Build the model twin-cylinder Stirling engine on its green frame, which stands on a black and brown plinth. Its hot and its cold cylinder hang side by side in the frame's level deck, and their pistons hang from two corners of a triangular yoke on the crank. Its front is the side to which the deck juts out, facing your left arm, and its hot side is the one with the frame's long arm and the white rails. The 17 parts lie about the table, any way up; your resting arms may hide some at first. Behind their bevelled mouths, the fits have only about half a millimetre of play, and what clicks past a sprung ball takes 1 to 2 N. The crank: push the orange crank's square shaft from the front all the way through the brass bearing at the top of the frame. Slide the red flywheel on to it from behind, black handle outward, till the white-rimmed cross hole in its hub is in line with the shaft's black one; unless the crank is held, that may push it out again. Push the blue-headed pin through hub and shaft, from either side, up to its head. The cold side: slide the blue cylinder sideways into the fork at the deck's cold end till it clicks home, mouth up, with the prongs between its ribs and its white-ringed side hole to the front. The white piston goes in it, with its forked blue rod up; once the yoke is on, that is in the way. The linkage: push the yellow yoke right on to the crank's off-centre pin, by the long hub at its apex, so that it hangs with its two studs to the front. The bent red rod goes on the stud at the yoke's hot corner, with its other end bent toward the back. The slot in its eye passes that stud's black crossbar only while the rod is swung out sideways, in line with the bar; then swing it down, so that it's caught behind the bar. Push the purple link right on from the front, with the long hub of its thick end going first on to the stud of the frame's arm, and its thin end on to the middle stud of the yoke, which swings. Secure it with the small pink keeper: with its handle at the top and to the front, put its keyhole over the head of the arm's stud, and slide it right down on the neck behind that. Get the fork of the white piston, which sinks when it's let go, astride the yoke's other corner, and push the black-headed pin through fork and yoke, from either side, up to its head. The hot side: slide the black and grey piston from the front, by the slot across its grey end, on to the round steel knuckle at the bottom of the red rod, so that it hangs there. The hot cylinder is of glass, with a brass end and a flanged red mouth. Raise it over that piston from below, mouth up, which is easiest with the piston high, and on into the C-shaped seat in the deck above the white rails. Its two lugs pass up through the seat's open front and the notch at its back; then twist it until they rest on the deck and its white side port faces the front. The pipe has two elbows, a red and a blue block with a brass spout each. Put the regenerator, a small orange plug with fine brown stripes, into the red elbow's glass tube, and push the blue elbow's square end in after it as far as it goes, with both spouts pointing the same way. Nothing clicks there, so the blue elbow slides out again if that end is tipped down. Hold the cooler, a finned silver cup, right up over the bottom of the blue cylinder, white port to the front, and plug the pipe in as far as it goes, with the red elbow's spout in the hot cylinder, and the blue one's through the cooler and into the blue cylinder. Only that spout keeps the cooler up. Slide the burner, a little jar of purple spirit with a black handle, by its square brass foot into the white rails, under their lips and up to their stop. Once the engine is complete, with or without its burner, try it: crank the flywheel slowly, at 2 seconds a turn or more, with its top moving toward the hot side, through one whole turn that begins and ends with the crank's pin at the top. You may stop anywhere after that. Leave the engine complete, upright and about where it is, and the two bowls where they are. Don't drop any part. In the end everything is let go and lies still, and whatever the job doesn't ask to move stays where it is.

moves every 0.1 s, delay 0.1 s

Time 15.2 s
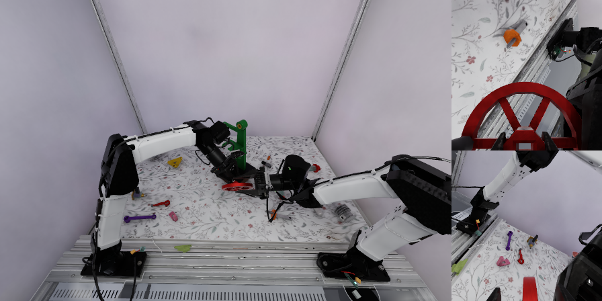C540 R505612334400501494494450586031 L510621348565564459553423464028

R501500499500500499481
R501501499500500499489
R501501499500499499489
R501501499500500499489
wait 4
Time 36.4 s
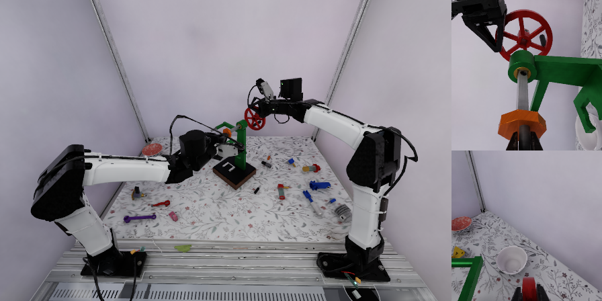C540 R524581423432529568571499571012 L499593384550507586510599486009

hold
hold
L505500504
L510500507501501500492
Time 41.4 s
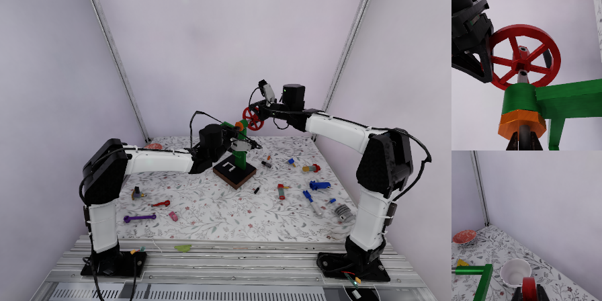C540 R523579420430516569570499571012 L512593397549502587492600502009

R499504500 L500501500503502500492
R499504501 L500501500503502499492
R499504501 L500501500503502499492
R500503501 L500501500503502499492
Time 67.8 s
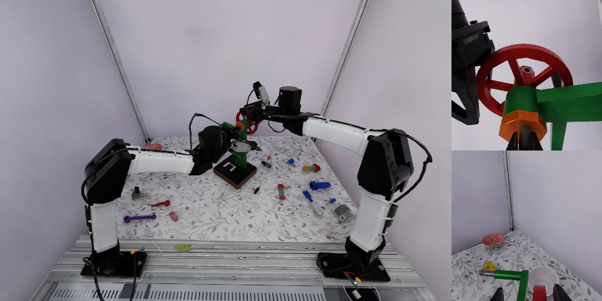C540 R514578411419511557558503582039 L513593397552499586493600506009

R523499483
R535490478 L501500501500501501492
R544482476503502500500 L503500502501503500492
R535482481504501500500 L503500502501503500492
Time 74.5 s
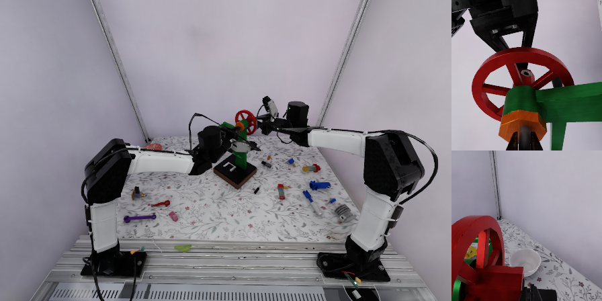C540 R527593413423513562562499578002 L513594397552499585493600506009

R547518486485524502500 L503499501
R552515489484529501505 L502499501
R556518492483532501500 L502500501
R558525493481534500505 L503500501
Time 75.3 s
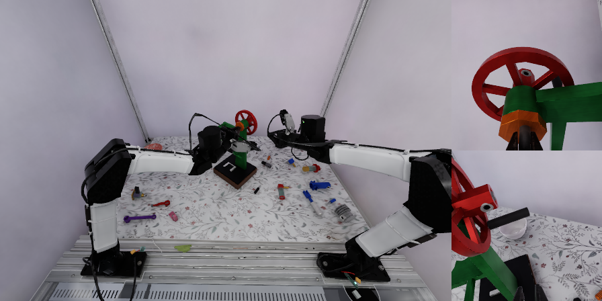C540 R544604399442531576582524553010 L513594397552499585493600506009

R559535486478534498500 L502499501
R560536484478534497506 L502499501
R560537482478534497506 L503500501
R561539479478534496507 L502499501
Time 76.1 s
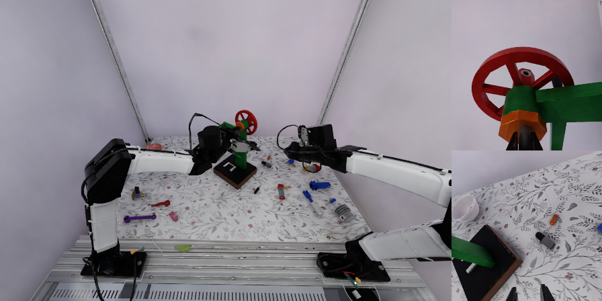C540 R563618388472558577592538504018 L513594397552499585493600506009

R566537472478533494500 L503499501
R568536471478534493506 L503499501
R568536469478533493506 L503500501
R567535468478533492507 L503499501
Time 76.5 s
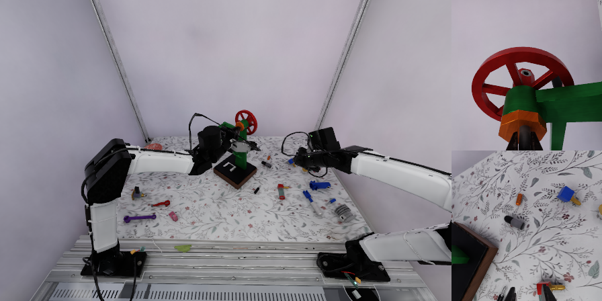C540 R573626382486572569589539478022 L513594397552499585493600506009

R566535466478532492500 L502499501
R565534464477531492500 L502499501
R565534463477531492500 L502500501
R564534461476530491500 L503500501
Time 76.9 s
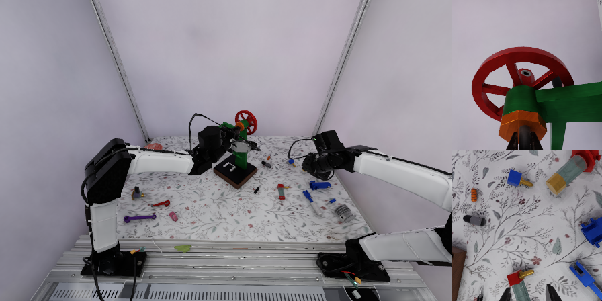C540 R585634375498583556581534452027 L513594397552499585493600506009

R563535460475529491500 L503499501
R559534460475527491506 L502499501
R555531461477525491506 L503499501
R549526464479521491500 L503499501
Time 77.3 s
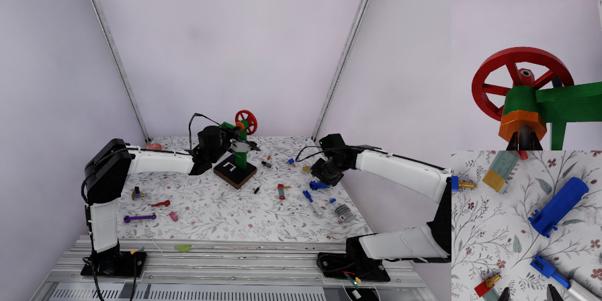C540 R597642369507591541567526430031 L513594397552499585493600506009

R539519469483516490500 L503499501
R536515472484513490500 L503499501
R534513473485512490500 L502499501
R536513473486512490500 L503499501
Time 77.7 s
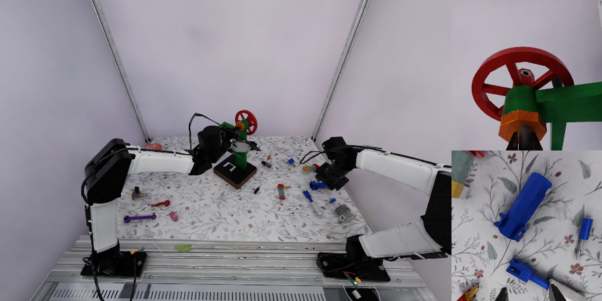C540 R602646365510595530559519421032 L513594397552499585493600506009

R534512474486511490500 L503500501
R532511475487510490500 L502499501
R531511475486510490500 L502499501
R531511475486510490500 L503499501
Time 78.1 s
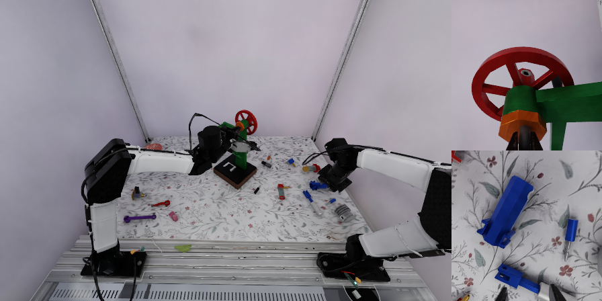C540 R605648364512596526554516417032 L513594397552499585493600506009

R531511474486510490500 L503500501
R529508476488508490500 L502500501
R527506478489507490500 L502499501
R525505478489506490500 L503499501
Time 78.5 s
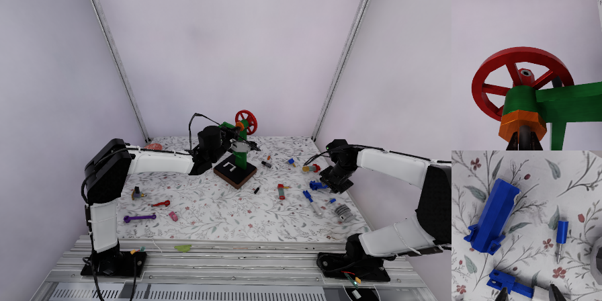C540 R608650362512597522551513415032 L513594397552499585493600506009

R524505479489505490500 L502499501
R524505479489505490500 L503500501
R524505479490505490500 L503499501
R522504481490505490500 L503499501
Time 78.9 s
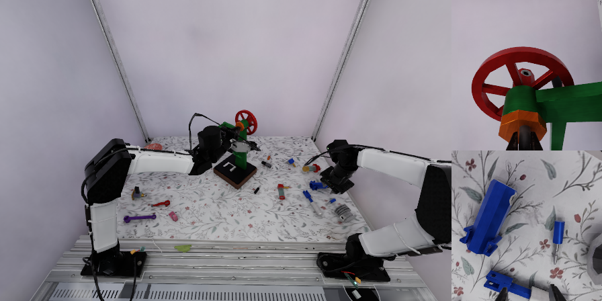C540 R609650361513597520549511414032 L513594397552499585493600506009

R517502485493503491500 L502499501
R512501490495502493500 L503499501
R509499495498501495500 L503500501
R506499498499501497500 L503500501
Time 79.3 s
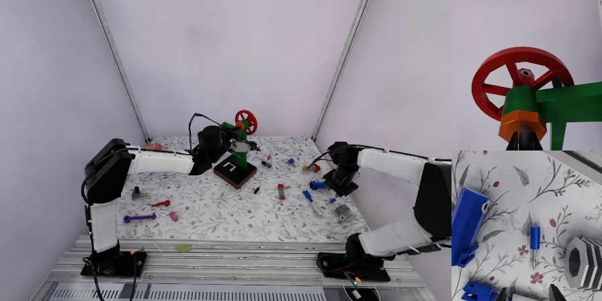C540 R613652357519597513547502412032 L513594397552499585493600506009

R503499500 L503499501
L503500501
R499499502 L503499501
R499500502 L502499502
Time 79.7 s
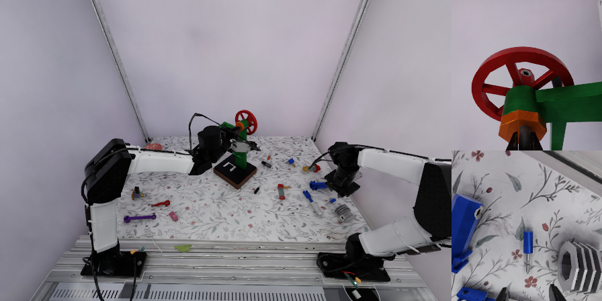C540 R614651356522597511547500412032 L513594397552499585493600506009

R499500502 L502499501
R499500502 L503499501
R499500502 L503499501
R499500502 L502499501
R499500502 L503499501
R499499502 L503499501
R501509502 L503499501
R503520502500501500500 L502499501
R505528503 L502499501
R504530503501501500500 L503499501
R503519507503500500500 L503499501
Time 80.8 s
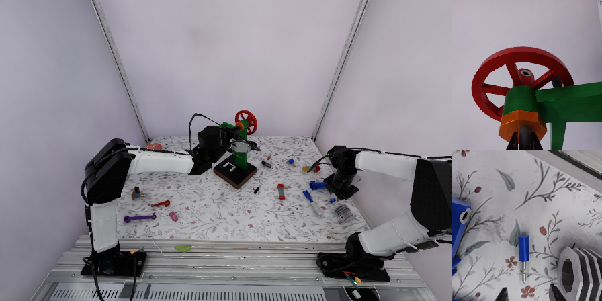C540 R615657356522597509545498411032 L513594397552499585493600506009

R503515509505500500500 L503499501
R503513510504499500500 L503500501
R503515507503499500500 L502499501
R502512505 L502499501
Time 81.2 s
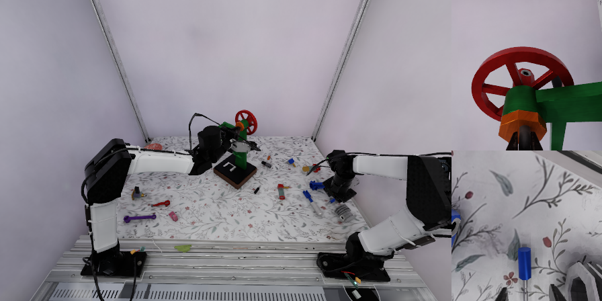C540 R616663357522597510544499410032 L513594397552499585493600506009

R501509505 L502500501
R501508505 L503500501
R501509504 L503499501
R501511502 L502499501
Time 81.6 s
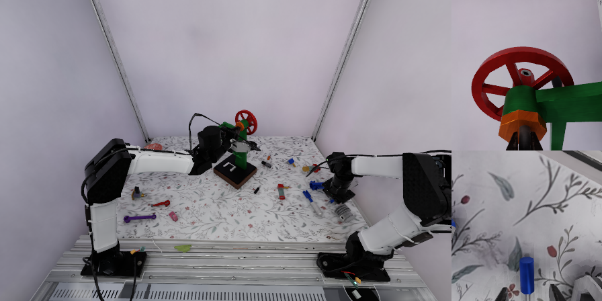C540 R617665358522597511544500410032 L513594397552499585493600506009

R501510503 L503500501
R501507503 L503499501
R500505503 L503499501
R499502502 L503499501
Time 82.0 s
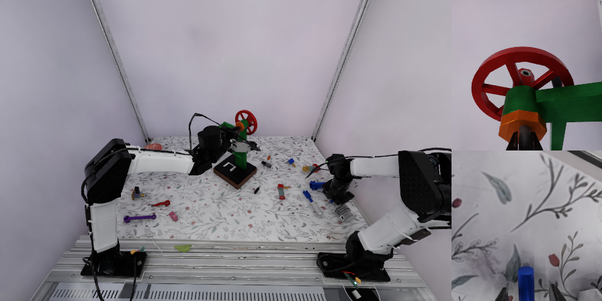C540 R618668358522597511544500410032 L513594397552499585493600506009

R498502501 L502499501
R498502500 L503499501
R498502500 L503499501
R498502500 L502499501
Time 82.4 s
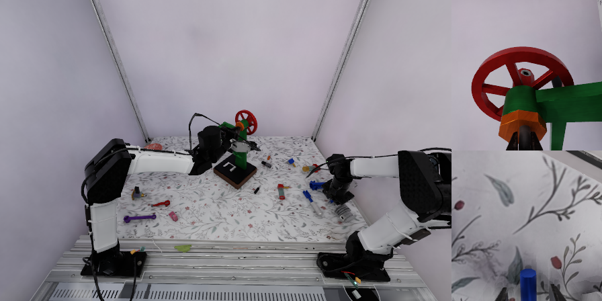C540 R618668358522597511544500410032 L513594397552499585493600506009

L502499501
L503499501
L503499501
L503499501
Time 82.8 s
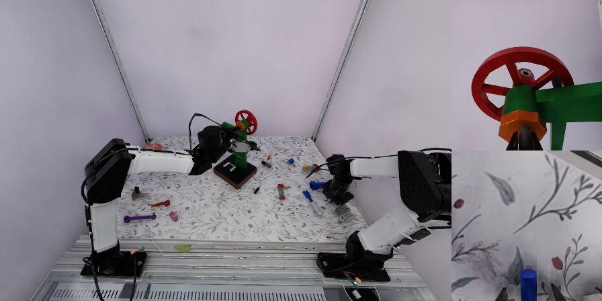C540 R618668358522597512545501411032 L513594397552499585493600506009

L502499501
L502499501
R500500500500500500467 L502499501
R500500500500500500467 L503499501
R500500500500500500482 L503499501
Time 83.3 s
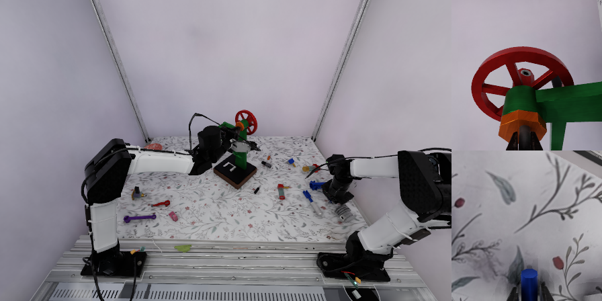C540 R618668358522597512545501411014 L513594397553499585493600506009

R500500500500500500489 L502499501
R500500500500500500489 L503499501
R500500500500500500489 L503500501
L503499501
L503499501
L502499501
L503500501
L503499501
L503499501
L502499501
L503499501
L503499501
L502499501
L503499501
L503499501
L503499501
R500492500 L502499501
R500484500 L502499501
R490478509500502500490 L503499501
R480471519500503501490 L503499501
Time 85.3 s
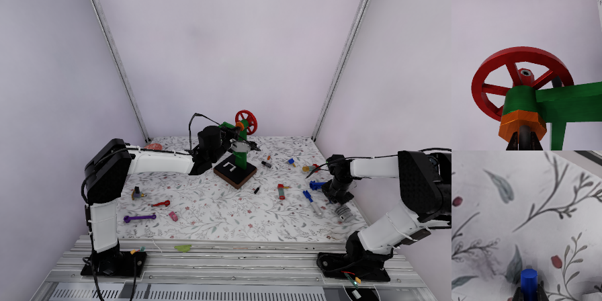C540 R618668358522597511545500411011 L513594397553499585493600506009

R480471524502504501490 L503499501
R476477526501506501490 L502499501
R475486521498509501490 L502499501
R471488522497510501490 L503499501
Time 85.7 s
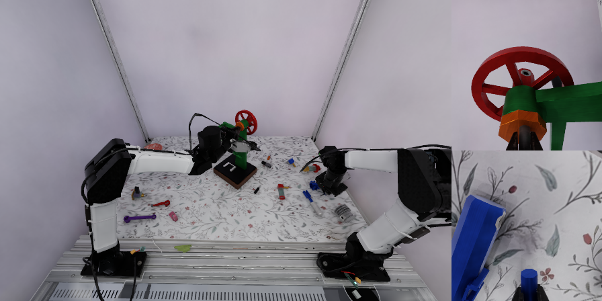C540 R611661365520597513545502411011 L513594397553499585493600506009

R468487527499510501490 L502499501
R469487528500511500490 L502499501
R472488526500511500490 L502499501
R471490527499511499490 L503499501
